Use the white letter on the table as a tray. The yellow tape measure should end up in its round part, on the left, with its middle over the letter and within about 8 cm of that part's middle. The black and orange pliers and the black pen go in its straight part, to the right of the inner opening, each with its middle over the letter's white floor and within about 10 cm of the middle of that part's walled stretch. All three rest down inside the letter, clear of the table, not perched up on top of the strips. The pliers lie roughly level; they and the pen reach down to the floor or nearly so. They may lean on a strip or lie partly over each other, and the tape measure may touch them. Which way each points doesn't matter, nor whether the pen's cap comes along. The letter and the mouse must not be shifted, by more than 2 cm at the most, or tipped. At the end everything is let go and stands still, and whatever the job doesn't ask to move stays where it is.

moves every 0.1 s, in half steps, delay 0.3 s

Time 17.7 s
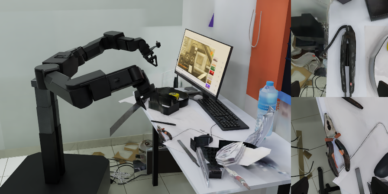C521 R511651609539591517592460505066e430608564 L517638770552584517526503404085e438596809

R527536502488488511500
R520526514495492509500
R513528506496494507500
R508528499495494506500e518492520
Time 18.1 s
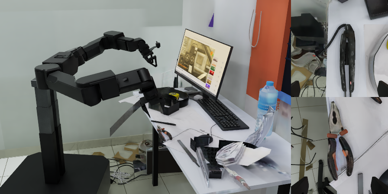C521 R516659608530595511593469517066e439608570 L516638769552584517525504403085e438595809

R508526509499494507500e516484521
R504522498489494507500
R512498505494494501500
R513498503494494501500
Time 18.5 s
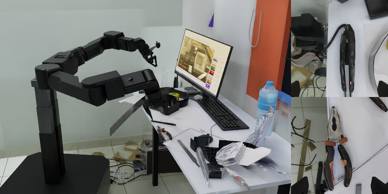C521 R518666609524597510594474523066e443610574 L516638769552584517525504403085e438595809

R512504507499494502500e513472521 Le498490496
R509506508e511464522 Le497490497
R504498493492498501500 L502496501
R503490500
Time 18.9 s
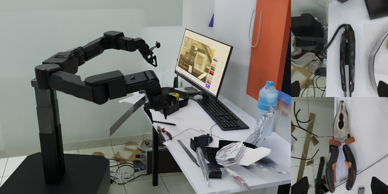C521 R519669609521597508593478528066e446608577 L516638769552584517525504403085e438595809

R503492503
R505492504
R505492504
R505494504
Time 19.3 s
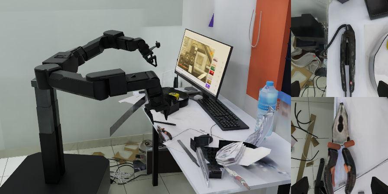C521 R519670609520598507593479529066e447605579 L516638769552583517525504403085e438594809

R503496500
hold
hold
hold
hold
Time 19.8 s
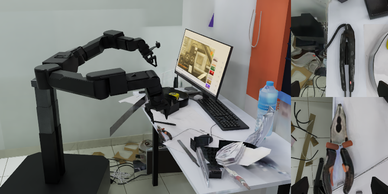C521 R520669610520598507593479530066e447604580 L516638769552584517525504403085e438594809

hold
R504522501498502499500
R507540504
R502554507
R499554504501502506500e513506513
R493554502502504507500e511500515
R494540495498502506500
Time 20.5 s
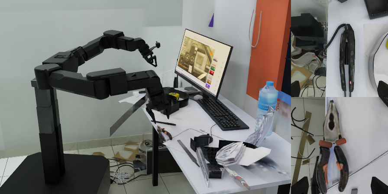C521 R522669610524597506592476530066e448605580 L516638769552584517525504403085e438594809

R501520498
R505518504
R502524504
R499526502
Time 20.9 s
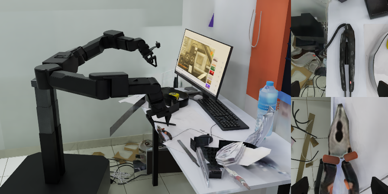C521 R521678610521598506593479528066e450606582 L516638769552584517525504403085e438594809

R497530500500502503500e506502508
R494532501e506500508
R491522498
R496508502
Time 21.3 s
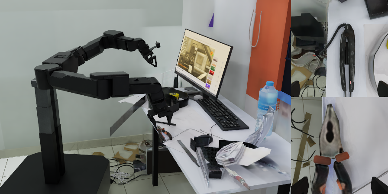C521 R524679611523597506593476528066e450606583 L516638769552584517525504403085e438594809

R499506502
R497506503
R499506502
R497506503
